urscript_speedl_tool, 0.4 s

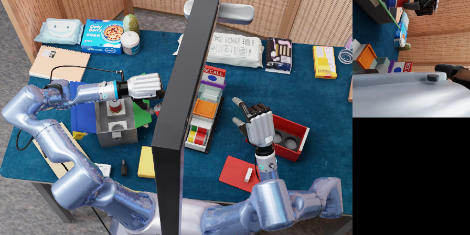R 182 1155 663, -71 25 65, -9 -96 27, 69, tips -23 61 137, -29 148 136, -29 83 76, -47 87 73, -63 88 64. L -50 1212 704, 43 76 -48, 90 -39 19, 46, tips 33 76 136, 38 141 134, 36 85 76, 53 87 71, 71 91 66. Camera 1463, 0 87 48, 100 0 0

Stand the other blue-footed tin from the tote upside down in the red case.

speedl(in_tool([-0.012, 0.030, -0.069, -0.47, -0.06, 0.17]), a=5) # right
rq_move(84) # right
set_thumb([0.000, 0.000, 0.000]) # right
set_index([0.000, 0.000, 0.000]) # right
set_middle([0.000, 0.000, 0.000]) # right
set_ring([0.000, 0.000, 0.000]) # right
set_little([0.000, 0.000, 0.000]) # right
speedl(in_tool([-0.026, 0.116, 0.019, -0.31, -0.38, -0.07]), a=5) # left
rq_move(204) # left
set_thumb([0.000, 0.000, 0.000]) # left
set_index([0.000, 0.000, 0.000]) # left
set_middle([0.000, 0.000, 0.000]) # left
set_ring([0.000, 0.000, 0.000]) # left
set_little([0.000, 0.000, 0.000]) # left
